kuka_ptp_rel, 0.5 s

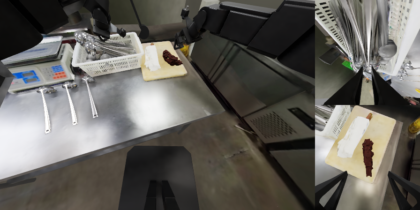R joints -84 26 88 -64 -85 -3 53, 766 -111 177, 47 32 -82, 58 -81 1, 99. L joints 91 -25 -90 42 31 -60 -64, 776 331 200, 39 48 -79, -90 0 -44, 20. Torso joints 107. Base. Camera 215 24 437, 50 0 -86, 1 -100 1

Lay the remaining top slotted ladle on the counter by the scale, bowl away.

R: GRIP(100.0)
L: PTP_REL {A1 -0.90, A2 1.14, A3 -1.50, A4 -3.97, A5 -4.27, A6 0.00, A7 6.22}
L: GRIP(18.9)
